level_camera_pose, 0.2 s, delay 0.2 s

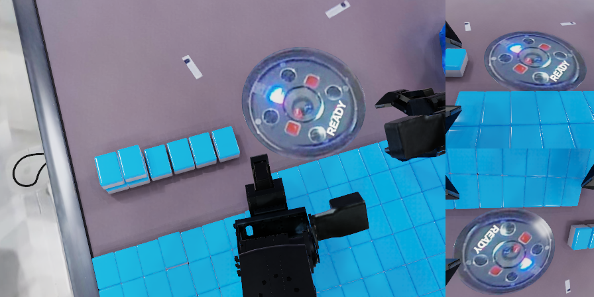R 267 825 326, -42 86 27, -23 -39 89, 65. L 64 851 247, -2 71 70, 21 69 -70, 65. Camera 925, 0 94 33, 100 0 0
R567706331458586527477461589065 L516713312498571570521569430065

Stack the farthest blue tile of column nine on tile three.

R567706331458586527477461589066 L521714310496567574520573435066
